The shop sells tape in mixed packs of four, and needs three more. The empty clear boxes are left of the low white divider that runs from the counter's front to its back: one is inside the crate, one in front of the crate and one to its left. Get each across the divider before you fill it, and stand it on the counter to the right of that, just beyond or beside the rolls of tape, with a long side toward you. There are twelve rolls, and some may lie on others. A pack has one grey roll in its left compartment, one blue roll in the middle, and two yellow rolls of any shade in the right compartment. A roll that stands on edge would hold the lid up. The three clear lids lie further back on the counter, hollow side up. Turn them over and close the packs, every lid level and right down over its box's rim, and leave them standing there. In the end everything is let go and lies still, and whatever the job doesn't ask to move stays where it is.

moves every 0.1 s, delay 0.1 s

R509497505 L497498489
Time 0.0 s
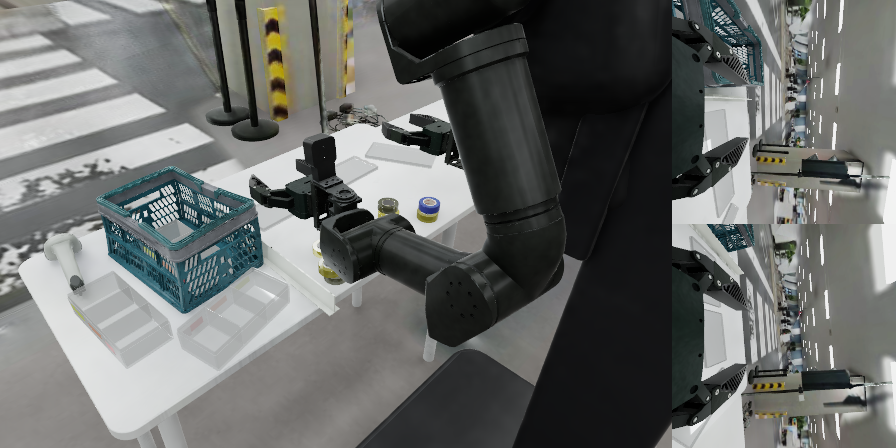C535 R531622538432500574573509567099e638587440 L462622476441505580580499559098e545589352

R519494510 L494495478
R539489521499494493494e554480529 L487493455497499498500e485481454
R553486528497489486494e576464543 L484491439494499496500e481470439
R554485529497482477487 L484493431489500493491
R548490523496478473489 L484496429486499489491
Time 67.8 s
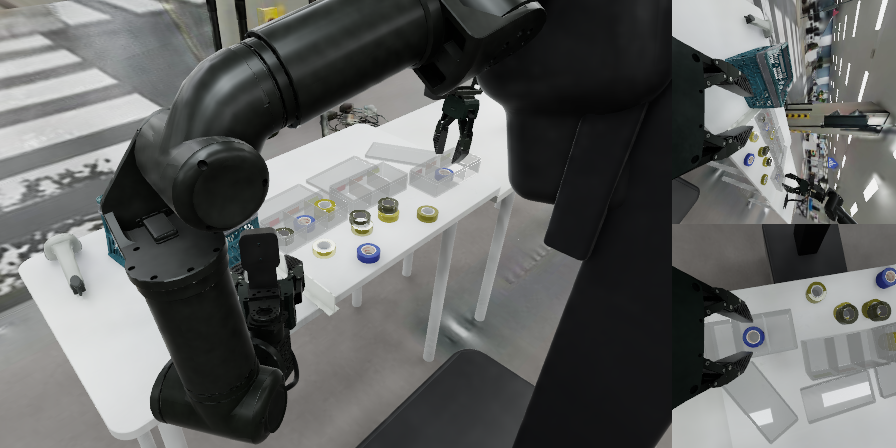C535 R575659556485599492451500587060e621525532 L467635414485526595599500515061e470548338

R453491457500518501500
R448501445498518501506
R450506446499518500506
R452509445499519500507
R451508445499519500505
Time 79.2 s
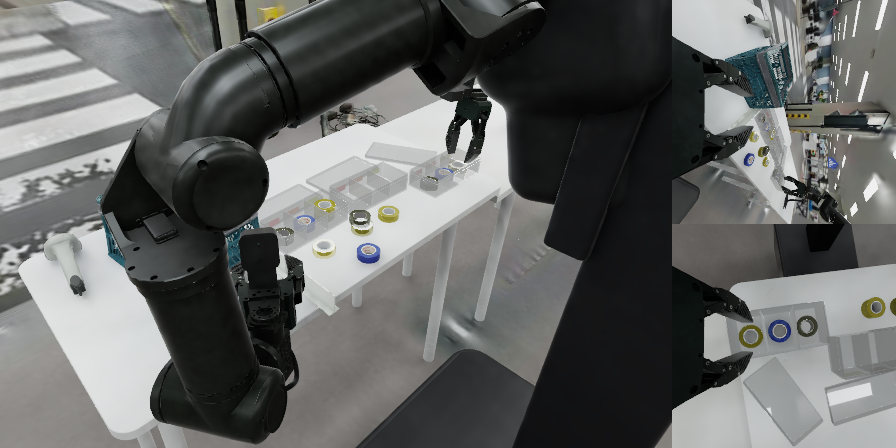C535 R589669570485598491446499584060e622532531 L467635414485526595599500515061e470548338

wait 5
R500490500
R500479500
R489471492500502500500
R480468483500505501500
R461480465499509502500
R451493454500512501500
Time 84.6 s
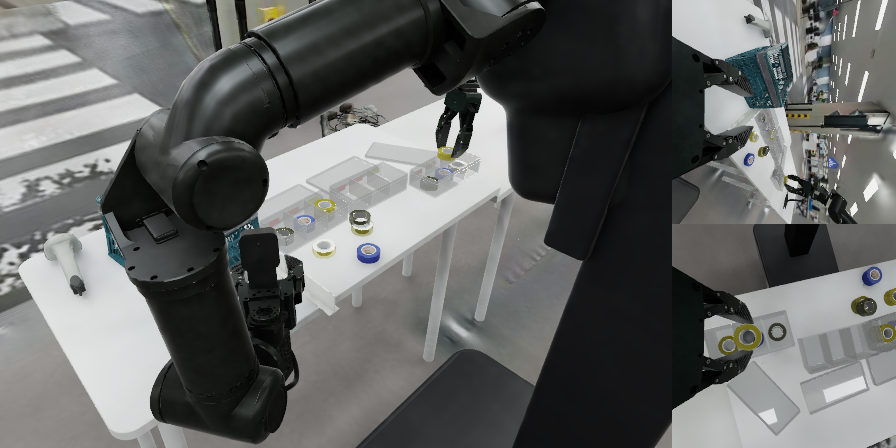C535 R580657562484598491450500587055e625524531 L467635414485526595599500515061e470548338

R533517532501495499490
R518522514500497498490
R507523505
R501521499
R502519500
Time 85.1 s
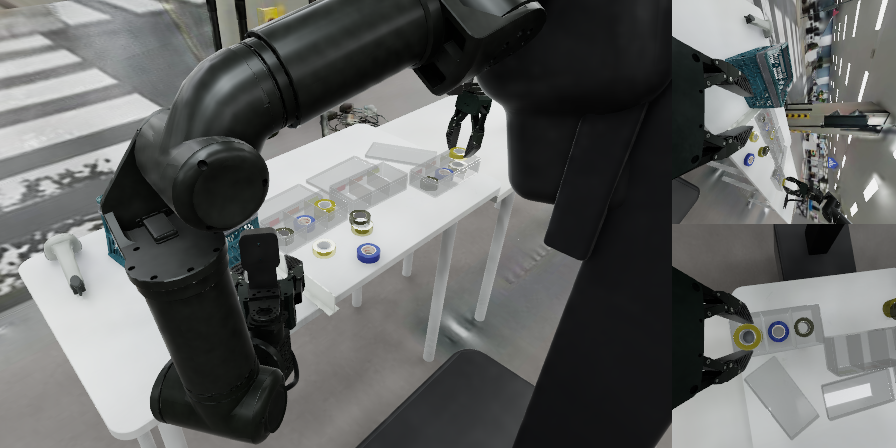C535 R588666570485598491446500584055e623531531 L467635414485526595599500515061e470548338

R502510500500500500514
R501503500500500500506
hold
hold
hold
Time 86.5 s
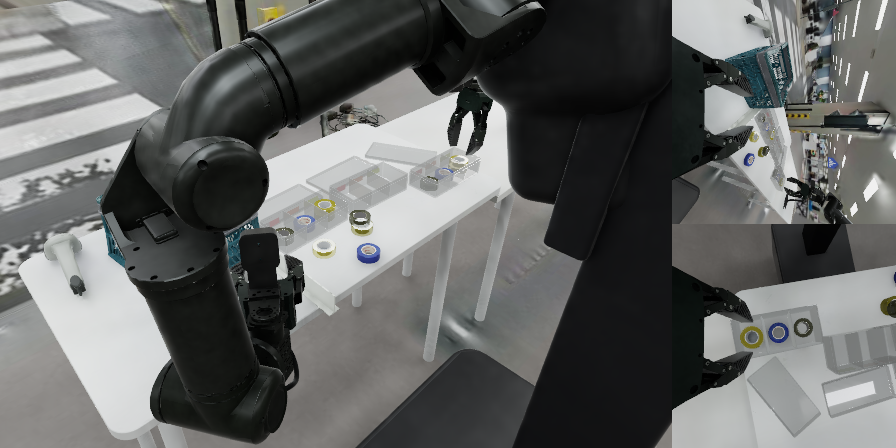C535 R586659567486599492451500587061e624526531 L467635414485526595599500515061e470548338

R444491451500514501500
R440499441499514501500
R441502443499515501500
R444505441498514500505
R445506442499514500505
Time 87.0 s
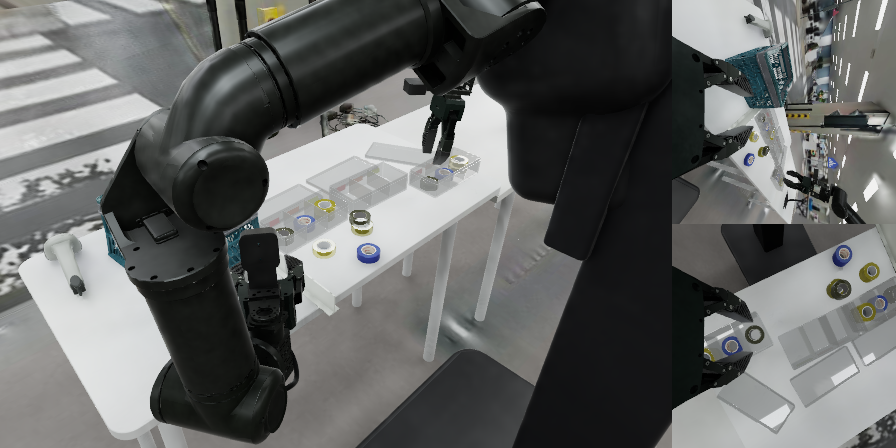C535 R558658542483599498480499598061e615524532 L467635414485526595599500515061e470548338

R445506442499515500506
R446506442498515500500
R445506444499515500500
R445507446500515500500
R446507445499515501500
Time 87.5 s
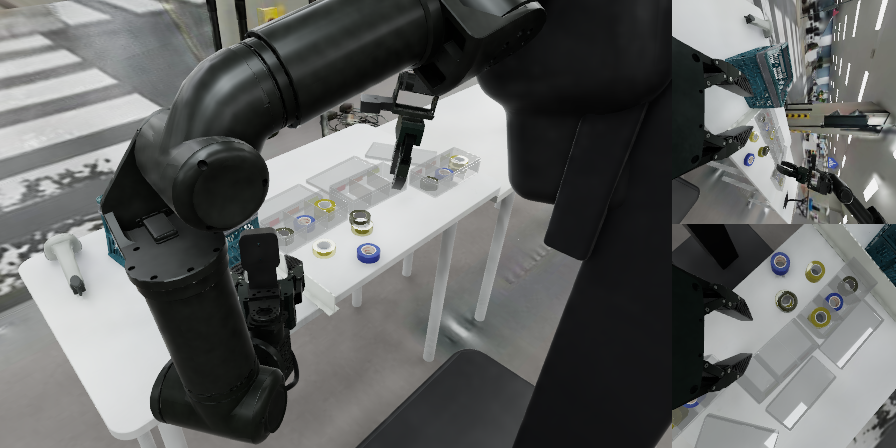C535 R530660515483598503510499599067e594533530 L467635414485526595599500515061e470548338

R448507446499515501500
R462505460499511500500
R473504471499507500500
R488502489500504500500
R497501495
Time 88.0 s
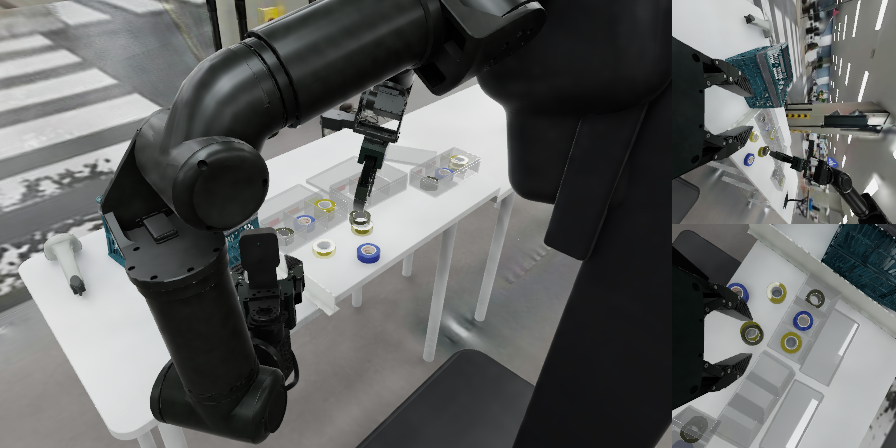C535 R512662498483598505528500596067e579541524 L467635414485526595599500515061e470548338

hold
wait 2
R501510500500500500505
R501520500500500500505
R502526499
R502526499
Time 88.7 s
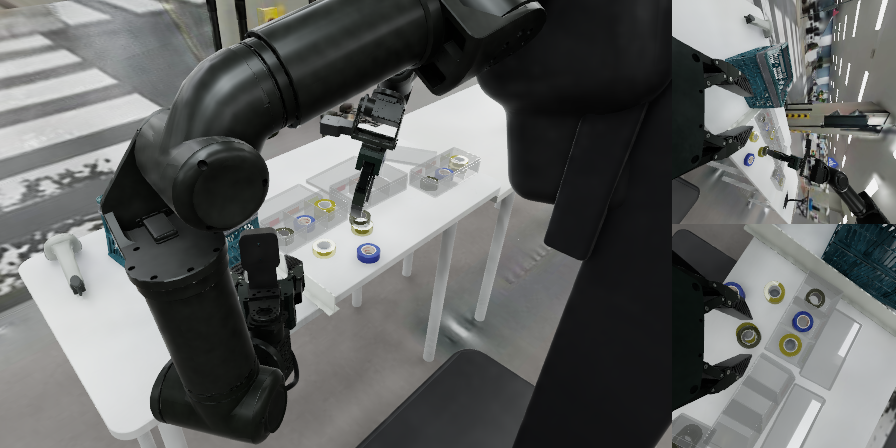C535 R512668498483598505528500596071e578544522 L467635414485526595599500515061e470548338

R502515499500500499469
R502504499500500499468
R500499500500500500474
R499499500500499500488
R499499500500499500487
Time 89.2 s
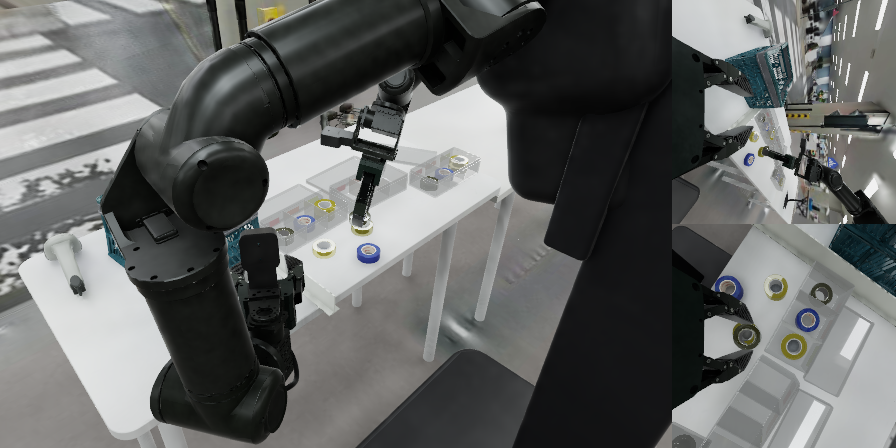C535 R513672498483598505528500596054e577547520 L467635414485526595599500515061e470548338

R499499501500500500487
hold
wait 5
R500489500
R500479500
R495468511500489501490
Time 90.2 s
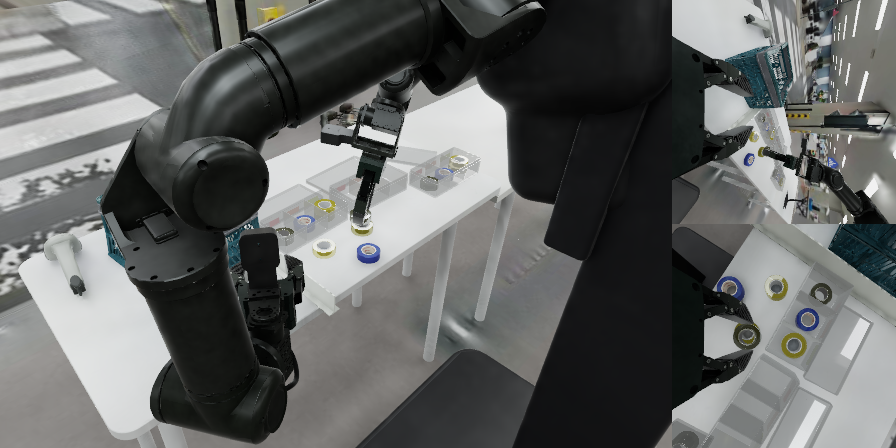C535 R513668499484599505528500596054e576543521 L467635414485526595599500515061e470548338

R493463522500478501490
R489472539501470501490
R489486544501465501490
R492499548503464500490
R493504546503464499490
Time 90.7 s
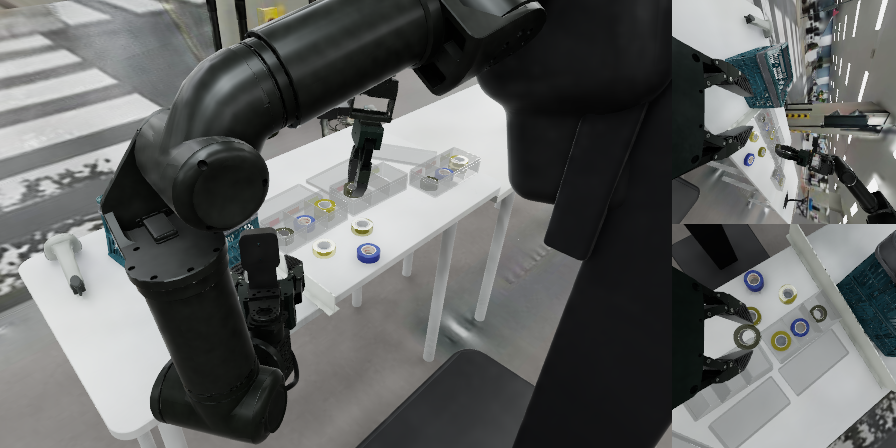C535 R508658514482598494472501596054e574531524 L467635414485526595599500515061e470548338

R496505533501474499490
R498504524501484500490
R500503512501493500490
R500502503
hold
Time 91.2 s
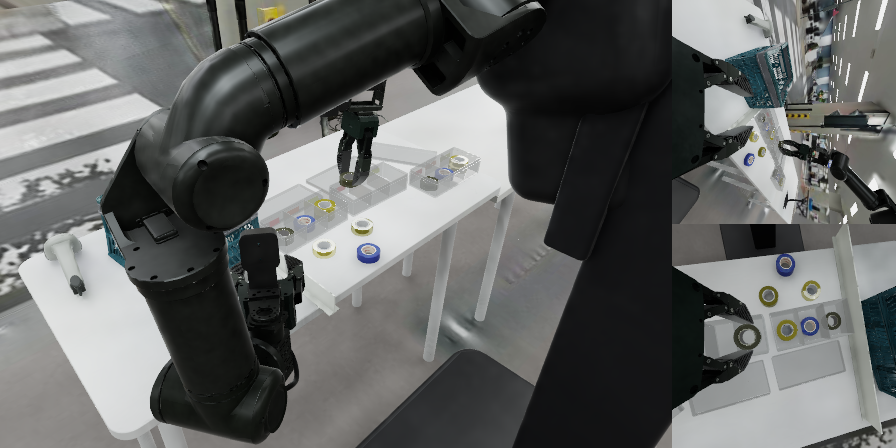C535 R507660525485598491448499585054e570530522 L467635414485526595599500515061e470548338

hold
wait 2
R502509501
R503518502
R504524501
R503526499
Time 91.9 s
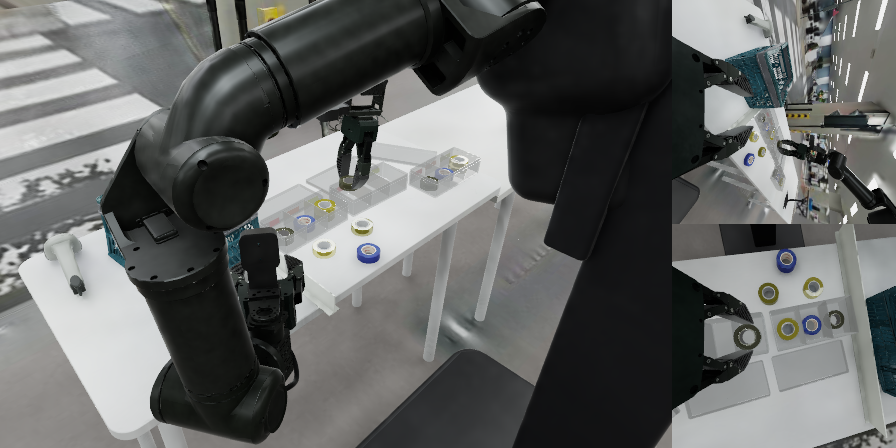C535 R507665525485598491448499585054e570533521 L467635414485526595599500515061e470548338

R502515499500501500514
R502504499500501500507
R500499501500500500505
hold
hold
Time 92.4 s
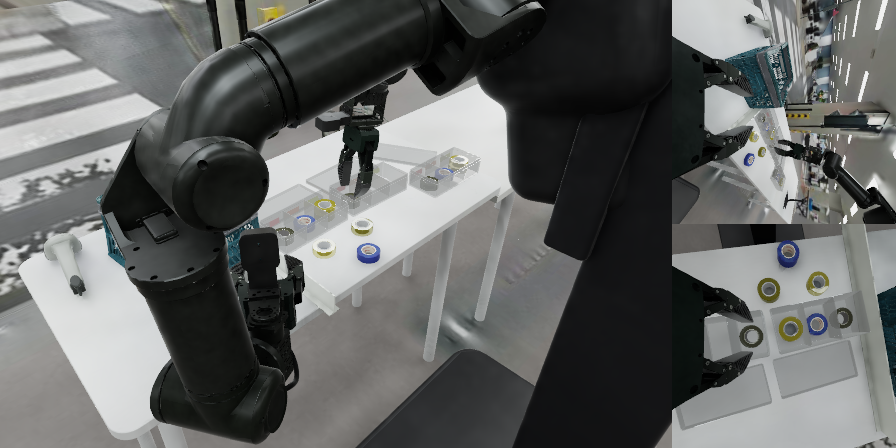C535 R508669525485598491448500586060e569536520 L467635414485526595599500515061e470548338

hold
R499488499
R499477499
R500470487
R502470474
R507485448499500500505
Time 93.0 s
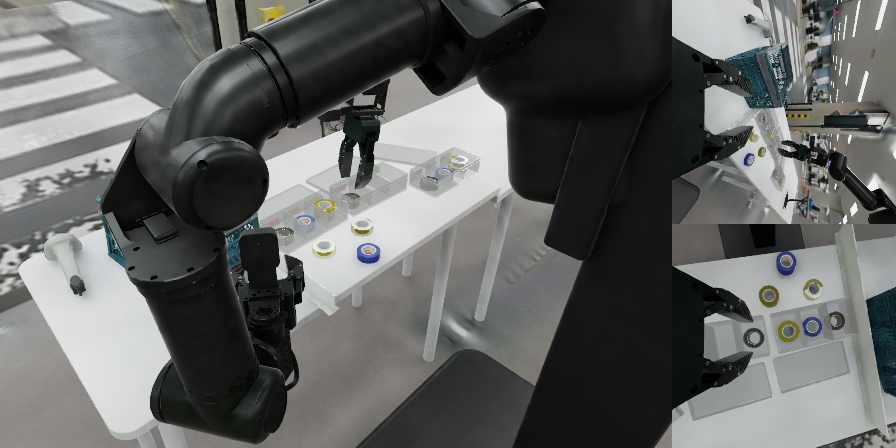C535 R509659520485599492449499586060e570531522 L467635414485526595599500515061e470548338

R509499433499501500505
R514510422498500499507
R514514421498500500505e495525493
R514515423498500500506e494530490
R515515422498501499500
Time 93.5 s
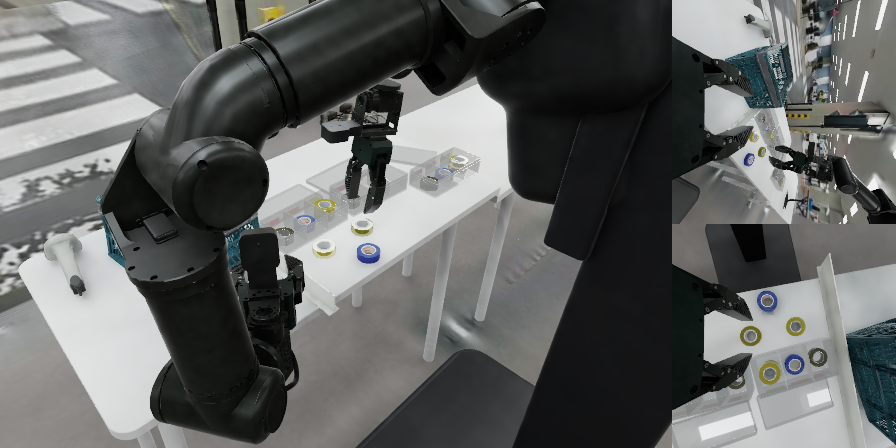C535 R513663487484598493452498587068e569534520 L467635414485526595599500515061e470548338

R511510441
R508507459
R504504483
R503501491e503508499
R501500498e504505501
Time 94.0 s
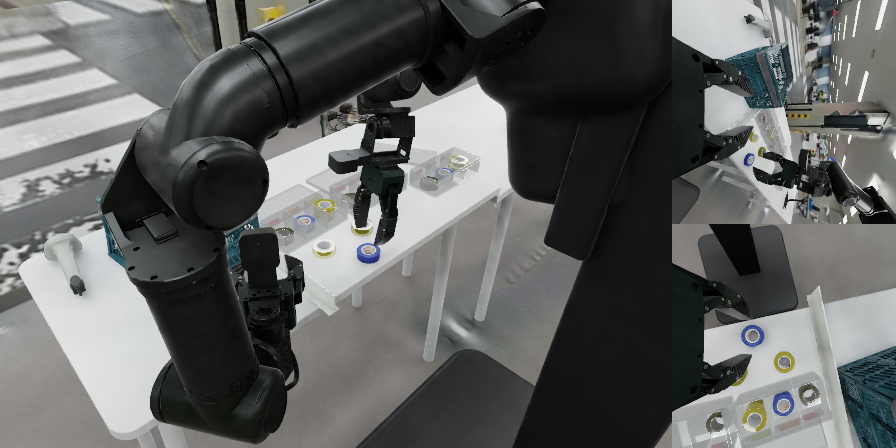C535 R516666470485599492452499588070e566542516 L467635414485526595599500515061e470548338

R500500497
hold
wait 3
R501510500
R500520500
R502527500
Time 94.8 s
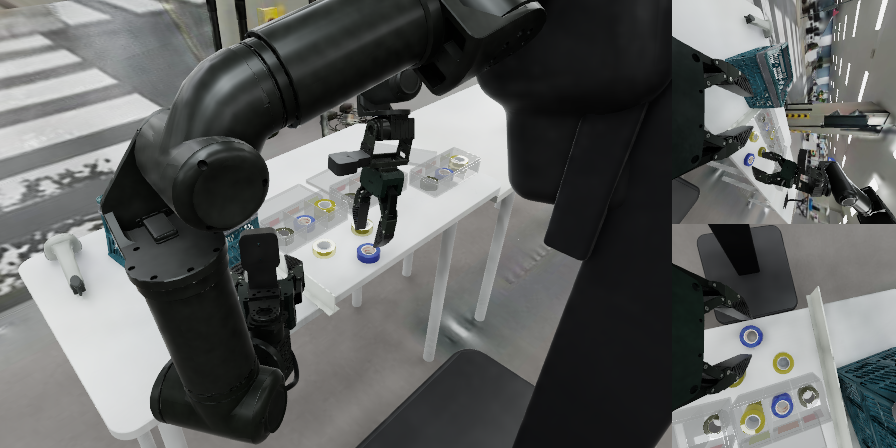C535 R516669470484598492452500587070e567545515 L467635414485526595599500515061e470548338

R502528500
R502516500500500499470e505517495
R502504501500500500470e508511500
R499499499499501500476
R500500500500501500486
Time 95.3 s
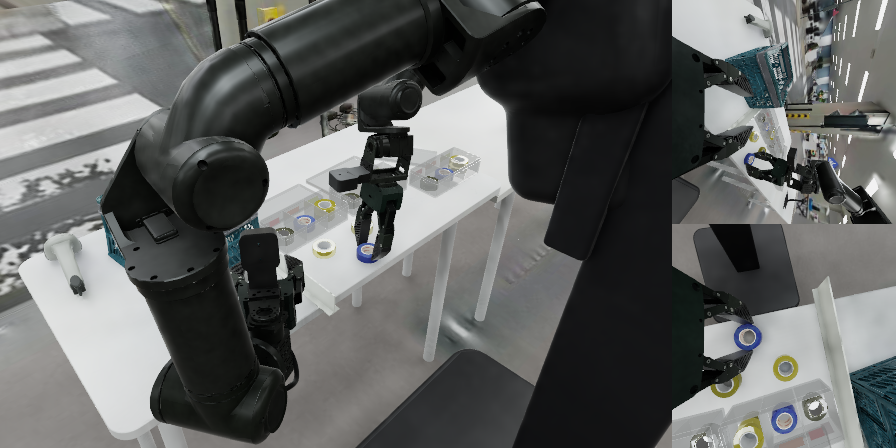C535 R516676470485598491451500587055e567551513 L467635414485526595599500515061e470548338

R500500500500500500486
R500500500500500500486
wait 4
R500491501
R500482501
R498471517
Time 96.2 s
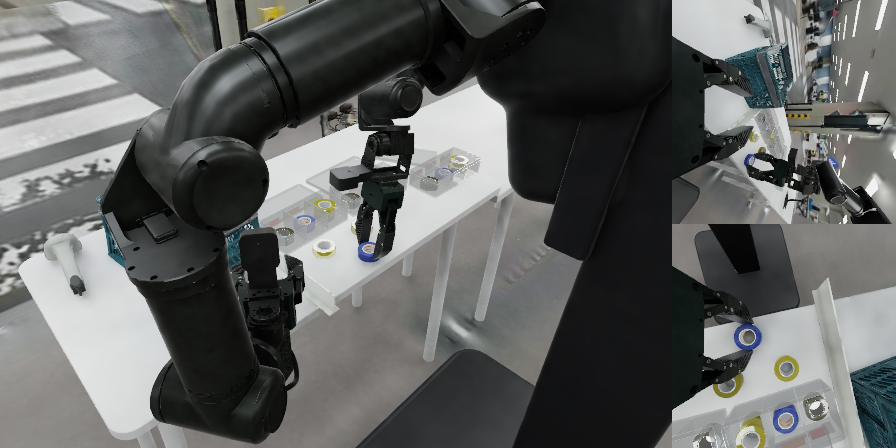C535 R517673470485599492452500588055e569548515 L467635414485526595599500515061e470548338

R499466534
R499471555501499501490
R500479563
R503485569
R504487569501499500490
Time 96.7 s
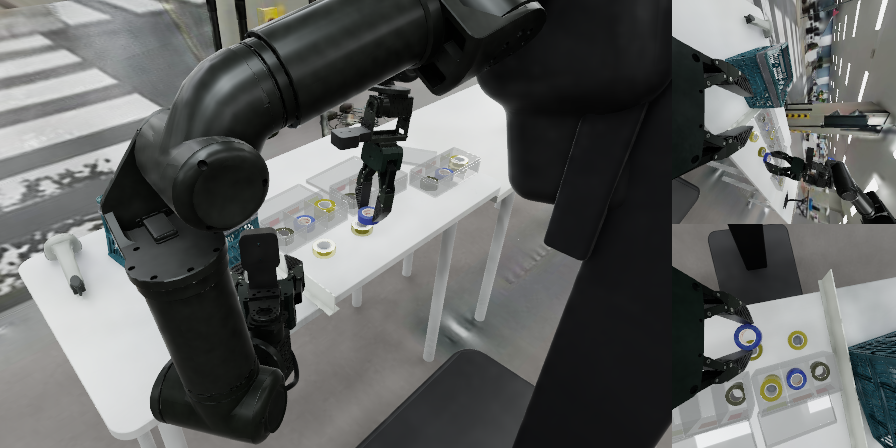C535 R518661494485598490450501587055e577536524 L467635414485526595599500515061e470548338

R503488570
R503488571
R503492570501500500490
R503496571
R503509554502500500490
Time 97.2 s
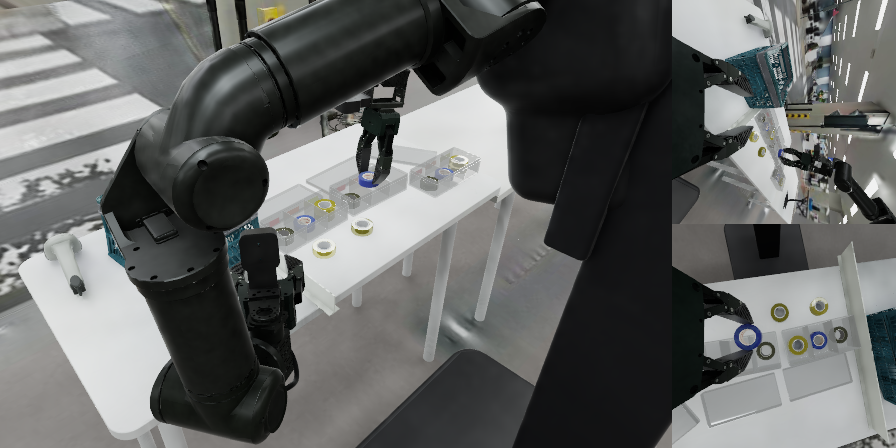C535 R519656527485598489448501585055e584530528 L467635414485526595599500515061e470548338

R503521538
R504527513
R504526504
R502521499
R501519499
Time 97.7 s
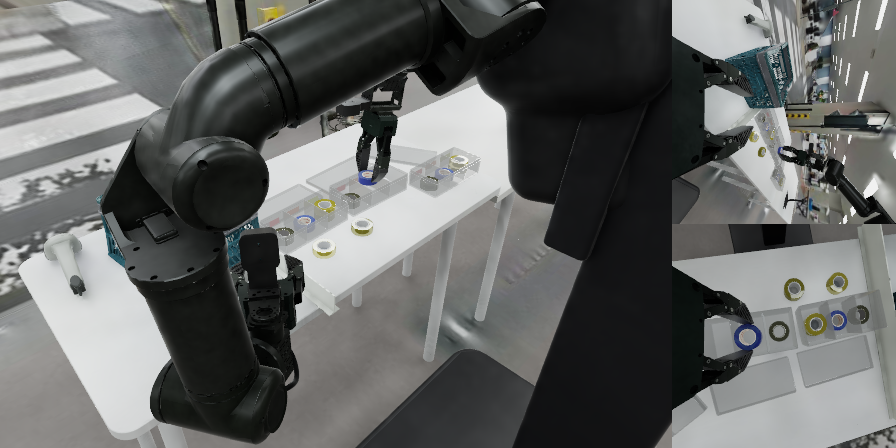C535 R520666536485598491448499586055e583535527 L467635414485526595599500515061e470548338

R501510500500500500514
R501503499500499500506
hold
hold
hold
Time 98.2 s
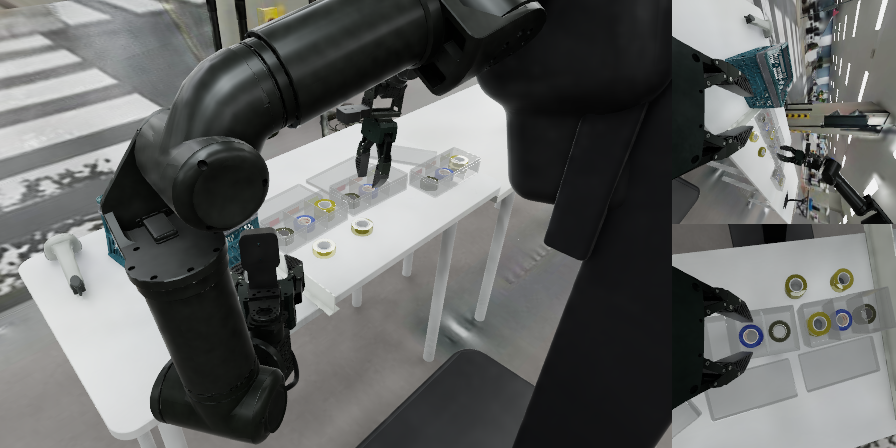C535 R520669536485598492448499586060e582537526 L467635414485526595599500515061e470548338

hold
R501488500
R500477500
R496471488500507500500
R494473474500514500500
R490489448499522501506
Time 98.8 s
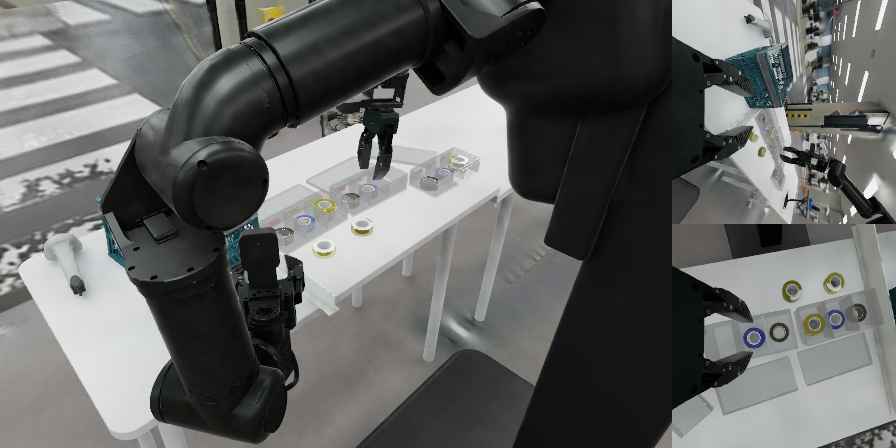C535 R520660532485599493458500591060e584535527 L467635414485526595599500515061e470548338

R487504433499530501506
R490516421498531500509
R490519422498530500507
R493516440497522500506
R497512458497514500500
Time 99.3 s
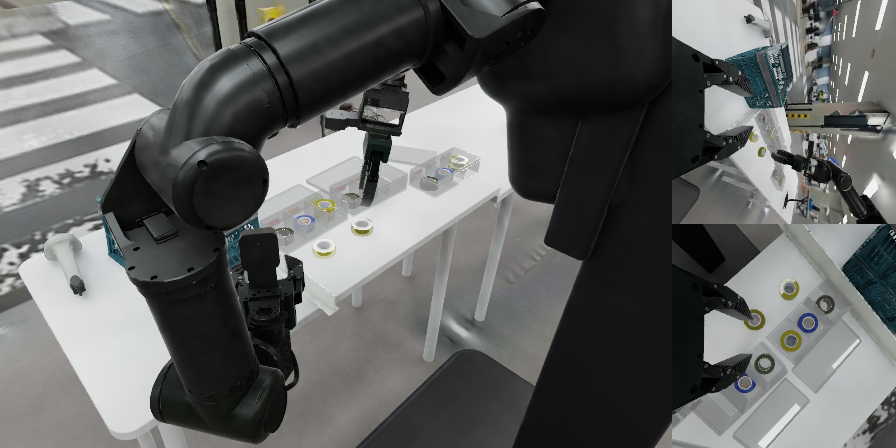C535 R515664500483598502508499600070e583544524 L467635414485526595599500515061e470548338

R498505482499508500500
R500502491
hold
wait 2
R500511499
R500521499
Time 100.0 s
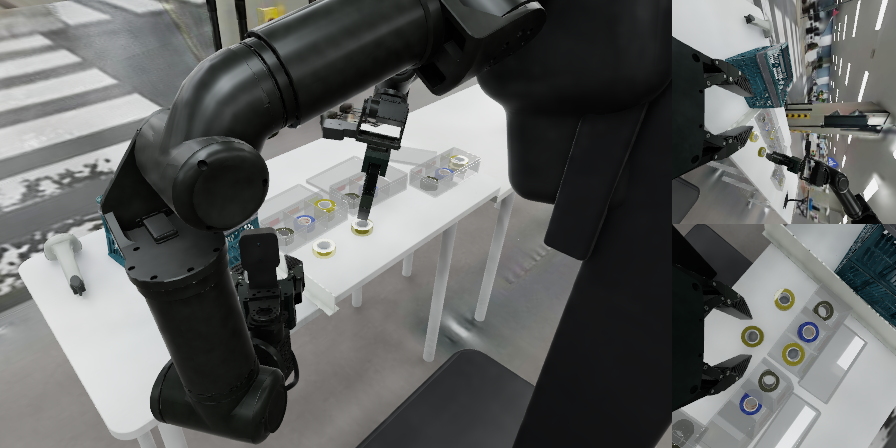C535 R513667496482598503515500599071e582550521 L467635414485526595599500515061e470548338

R503528499
R503529500
R503517500501500499468
R502505499500500499468
R500499500500500500474
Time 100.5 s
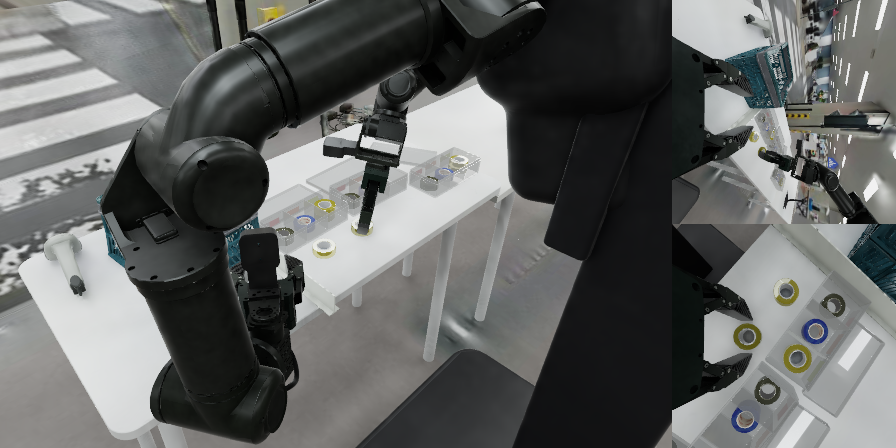C535 R514676496483598503515500599055e580554519 L467635414485526595599500515061e470548338

R500500500500500500486
R500500500500500500486
R500500500500500500486
hold
R500490500
R500480501
R503463516500494501490
R508453530500488501490
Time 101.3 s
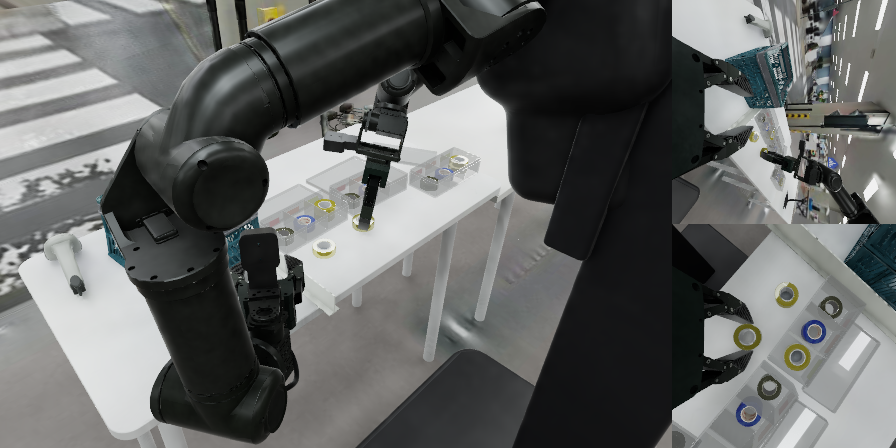C535 R516669496483599501512501599055e583549522 L467635414485526595599500515061e470548338

R513459552501483501490
R518471561501479501490
R524483569502477500490
R525489568502477499490
R526495568502477499490
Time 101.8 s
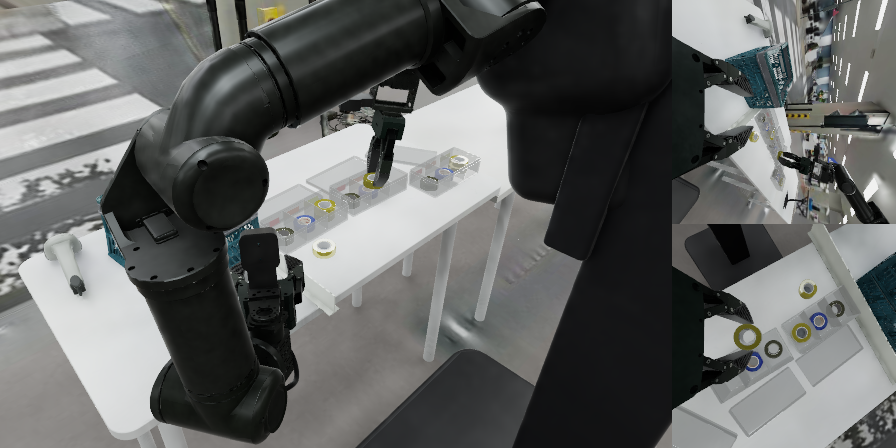C535 R524656525483598494473501596055e592534530 L467635414485526595599500515061e470548338

R526499570501477500490
R523513554501484499490
R518524539502490499490
R510528515500495499490
R507527506
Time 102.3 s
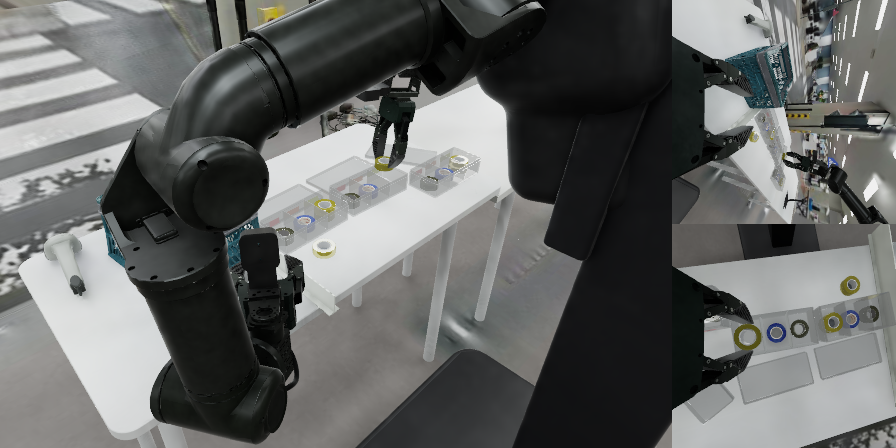C535 R533662548484598491448499586055e595533531 L467635414485526595599500515061e470548338

R502522499
R501519499
R500510500500500500514
R501502501500500500506
hold
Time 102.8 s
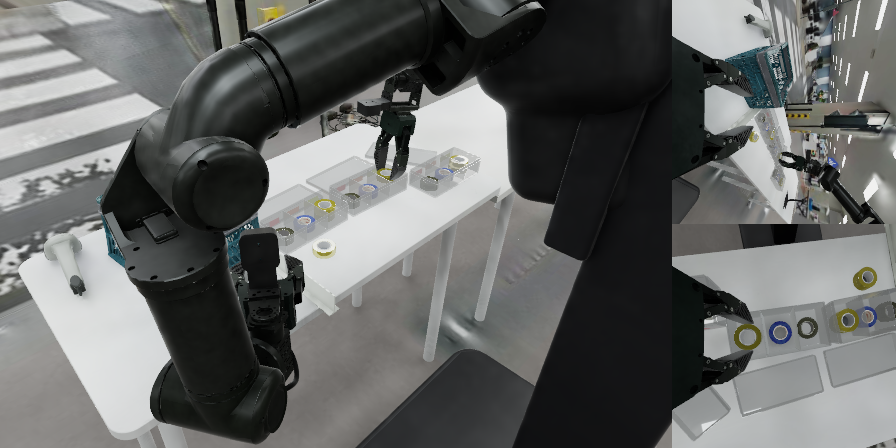C535 R533669547485598491448500586061e593538529 L467635414485526595599500515061e470548338

hold
hold
hold
R500489500
R500478500
R492471490501503500500
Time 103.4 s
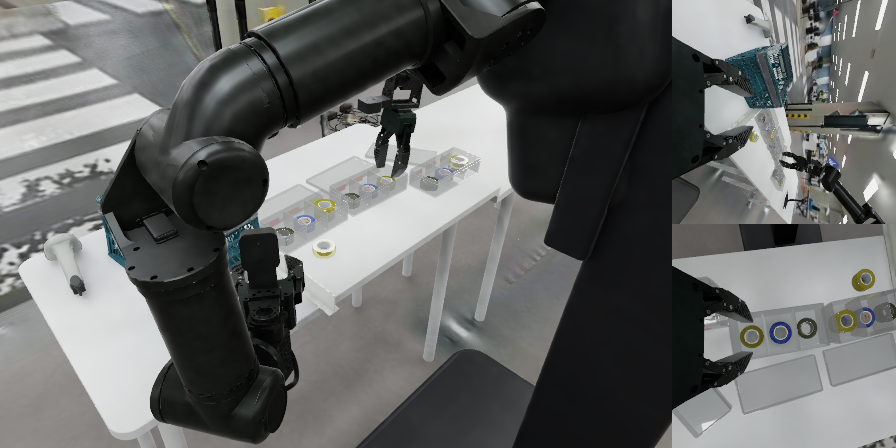C535 R533665548485598491448500586060e593536530 L467635414485526595599500515061e470548338

R485469478500506500500
R472481454499510501500
R464494443500514501500
R463505430499514500505
R464509432499514500505
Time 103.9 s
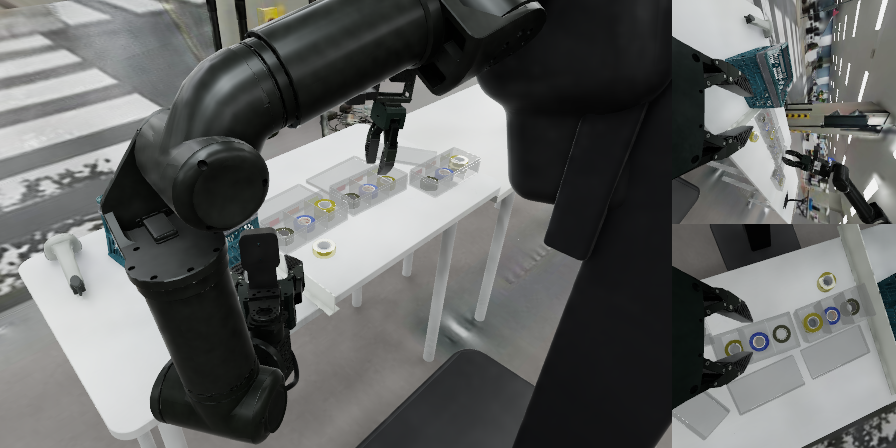C535 R520658527483598496469498595061e588534528 L467635414485526595599500515061e470548338

R464511432498515500506
R464511434499516500500
R465511434499516500500
R465511433498516500500
R466511435499516500505
